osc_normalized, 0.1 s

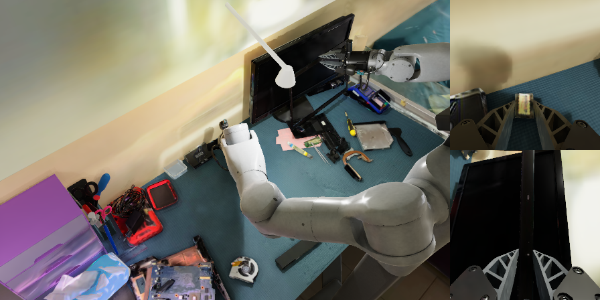R 575 -212 284, 83 51 -22, 24 3 97, 16. L 640 159 13, 63 -13 -76, -21 -98 0, 23. Camera -87 632 1063, 52 -35 -78, -56 -83 0

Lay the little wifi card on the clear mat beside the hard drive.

[0.000, 0.000, 0.000, 0.000, 0.000, 0.000, 1.00, -0.017, -0.001, 0.043, 0.000, 0.000, 0.000, 1.00]
